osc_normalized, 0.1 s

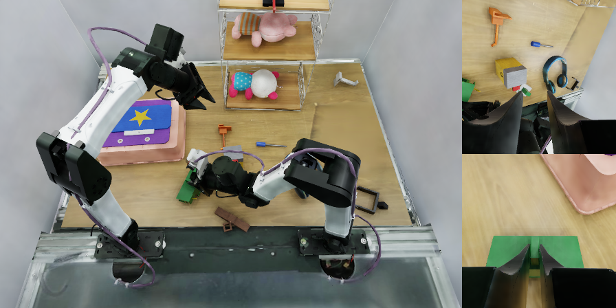R 187 123 61, 34 88 -34, 93 -36 -1, 9. L 345 60 257, 39 -47 -79, 23 -79 57, 29. Camera -167 -19 861, 49 2 -87, -1 -100 -2

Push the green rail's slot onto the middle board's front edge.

[0.001, -0.006, 0.023, -0.006, -0.004, 0.000, 1.00, 0.000, 0.000, 0.000, 0.000, 0.000, 0.000, 0.29]
